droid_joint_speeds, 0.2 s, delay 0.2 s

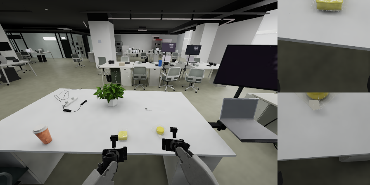R joints -7 -20 21 112 -64 -54 -59, 589 -168 204, 68 -5 -73, -8 -100 0, 90. L joints -3 21 -16 -121 62 54 -59, 526 194 204, 68 7 -73, 11 -99 1, 90. Torso joints -237. Base. Camera 147 59 821, 89 0 -45, 0 -100 1

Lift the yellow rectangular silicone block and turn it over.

[0.00, 0.00, 0.00, 0.00, 0.00, 0.00, 0.00, 0.01, 0.00, 0.00, 0.00, 0.00, 0.00, 0.00, 0.00, 0.01, 0.000, 0.052, 0.000, 0.00]
